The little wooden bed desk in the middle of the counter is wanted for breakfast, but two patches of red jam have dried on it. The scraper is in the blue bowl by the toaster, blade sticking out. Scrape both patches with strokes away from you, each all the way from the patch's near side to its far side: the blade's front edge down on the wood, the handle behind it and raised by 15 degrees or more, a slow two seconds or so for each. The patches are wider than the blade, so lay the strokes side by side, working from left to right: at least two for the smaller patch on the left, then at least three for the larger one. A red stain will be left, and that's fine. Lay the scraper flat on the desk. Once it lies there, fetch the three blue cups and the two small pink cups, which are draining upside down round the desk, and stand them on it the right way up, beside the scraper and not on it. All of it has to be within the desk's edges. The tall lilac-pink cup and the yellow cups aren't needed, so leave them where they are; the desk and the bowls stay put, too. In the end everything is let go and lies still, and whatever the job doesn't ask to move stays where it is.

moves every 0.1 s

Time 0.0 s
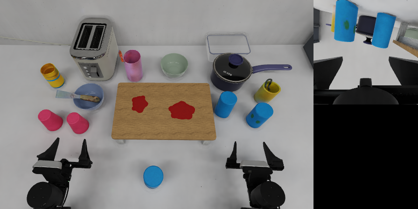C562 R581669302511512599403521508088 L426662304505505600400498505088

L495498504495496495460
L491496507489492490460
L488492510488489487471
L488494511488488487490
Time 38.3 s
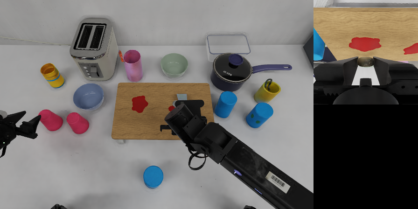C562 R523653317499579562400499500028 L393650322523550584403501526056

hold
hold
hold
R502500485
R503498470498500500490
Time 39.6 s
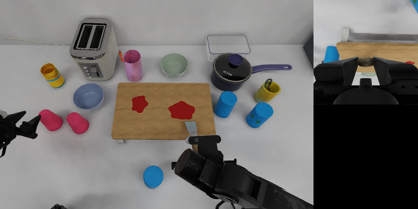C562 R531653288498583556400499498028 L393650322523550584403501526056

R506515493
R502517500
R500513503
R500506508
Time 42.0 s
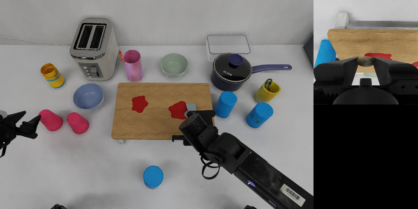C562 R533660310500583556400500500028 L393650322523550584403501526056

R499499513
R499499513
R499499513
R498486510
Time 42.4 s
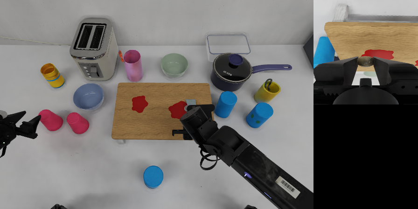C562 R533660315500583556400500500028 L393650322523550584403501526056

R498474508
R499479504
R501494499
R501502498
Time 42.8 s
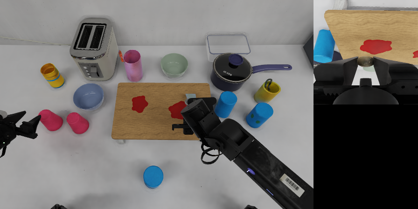C562 R532654316499582557400499500028 L393650322523550584403501526056

hold
hold
hold
R498501507501492501490
R497502514503484503490
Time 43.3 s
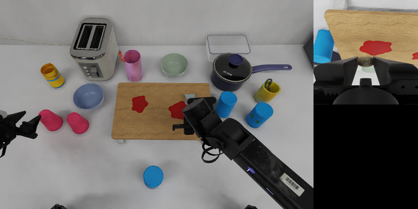C562 R533655317496583556400499494028 L393650322523550584403501526056

R494501519505479504490
R492499520506477505490
R491500520507477505490
R492501519507476505490
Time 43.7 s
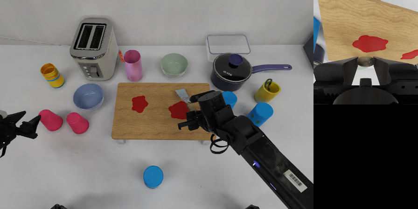C562 R532657324477579556405494469028 L393650322523550584403501526056

R491500519508476505490
R491501519508476505490
R491503517508476505490
R491503516508476505490
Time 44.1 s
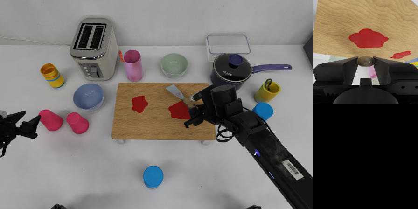C562 R531659330460574554415493447028 L393650322523550584403501526056

R491503516509477505490
R491504515509477506490
R492505514509476506490
R492506514509476507490
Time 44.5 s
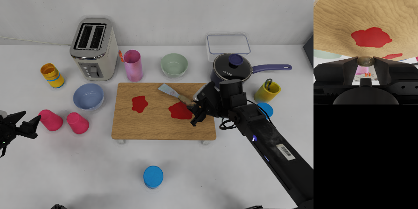C562 R530662336443567547433494426028 L393650322523550584403501526056

R492508513510476507490
R492510512510476508490
R492514509509480507490
R493517506508483506490
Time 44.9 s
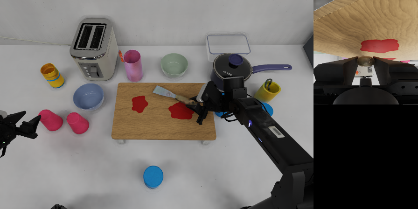C562 R529668341428559536454497412028 L393650322523550584403501526056

R494514502505490504490
R495512499502495503490
R496504499501498503529
R496501499501498503529
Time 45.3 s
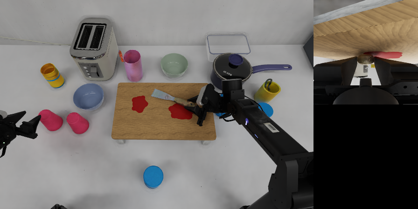C562 R528673342424556534460501408041 L393650322523550584403501526056

R497501498500498502524
R498501497499499501506
R498501497
R498501497
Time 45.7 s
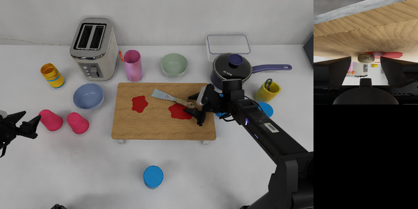C562 R528673342424555534460501408056 L393650322523550584403501526056

R498501497
R500494497
R503488497
R506477496
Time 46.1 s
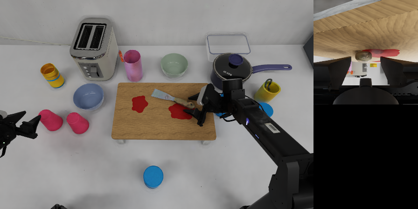C562 R528671341423556532461499408056 L393650322523550584403501526056

R508469496
R506466498
R502466498
R501479498
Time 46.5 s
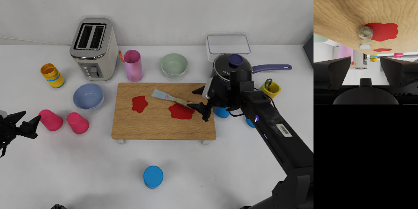C562 R530659341423555533461500408056 L393650322523550584403501526056

R500491498
R500499499
hold
R500498500
R500498500
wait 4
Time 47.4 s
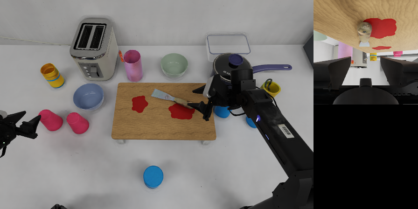C562 R530658341423555532461500408056 L393650322523550584403501526056

R513501493502503503532
R526502486504507505532
R529501488505509505520
R528500488507510506500
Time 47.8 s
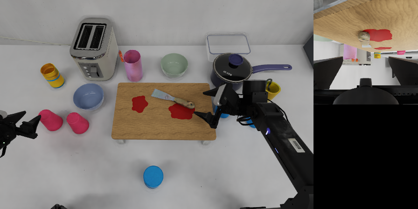C562 R539659336424550541453501411087 L393650322523550584403501526056

R529501486507510507500
R533501484507511507500
R521499491505507504500
R520500490505507504500
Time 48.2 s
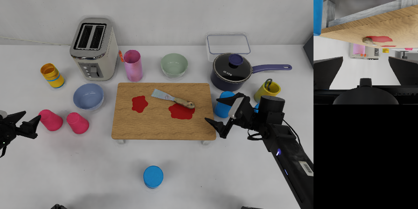C562 R549660330426542553443504418087 L393650322523550584403501526056

R525503486506509506500
R532504483507512507500
R532504484508512506500
R532504485508512506500
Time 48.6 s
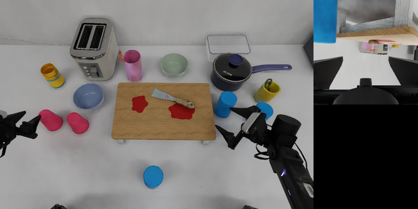C562 R560663323432531566432505427087 L393650322523550584403501526056

R529504486507511506500
R529506486506510505500
R531508486506511505500
R530509487506511505500
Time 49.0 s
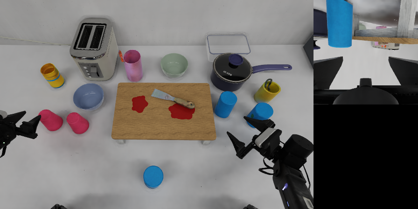C562 R572667317441522577421504439087 L393650322523550584403501526056

R531509488506510504500
R533509488506510504500
R534511488506511504500
R521506492504507502500
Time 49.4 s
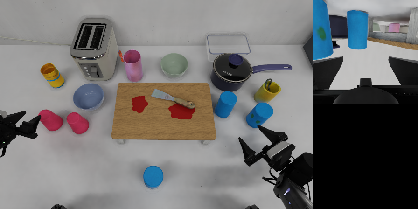C562 R584671313451514586413503450087 L393650322523550584403501526056

R523504497504507501500
R530507498503509502500
R533509498503510503500
R532508505503508502500
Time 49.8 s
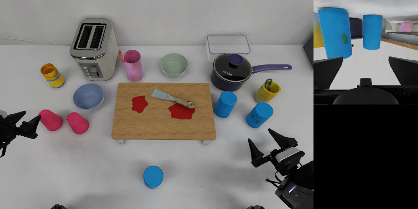C562 R595675312460509591409501459087 L393650322523550584403501526056

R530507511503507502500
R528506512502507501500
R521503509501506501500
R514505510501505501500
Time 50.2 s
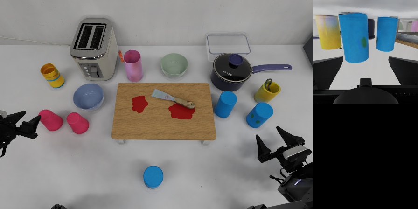C562 R604677316465507593406501465087 L393650322523550584403501526056

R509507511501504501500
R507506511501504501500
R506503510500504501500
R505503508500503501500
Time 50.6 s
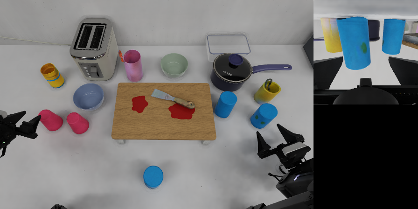C562 R606679319467506594406501467087 L393650322523550584403501526056

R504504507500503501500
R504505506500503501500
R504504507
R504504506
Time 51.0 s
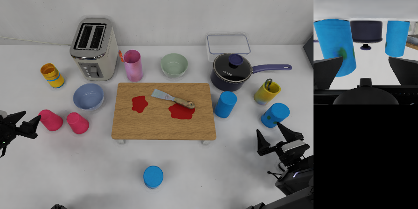C562 R607680322468505595405501468087 L393650322523550584403501526056

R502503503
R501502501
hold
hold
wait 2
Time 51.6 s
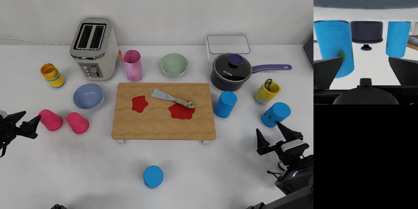C562 R607681323469505595405501469087 L393650322523550584403501526056

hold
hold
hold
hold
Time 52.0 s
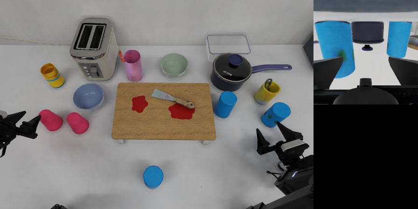C562 R607681323470505595405500470087 L393650322523550584403501526056

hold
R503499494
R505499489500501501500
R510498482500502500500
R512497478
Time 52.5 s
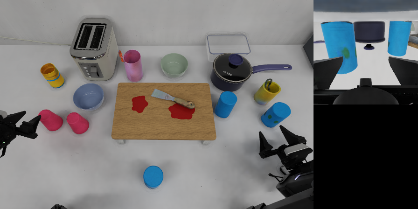C562 R610681318472505596404499472087 L393650322523550584403501526056

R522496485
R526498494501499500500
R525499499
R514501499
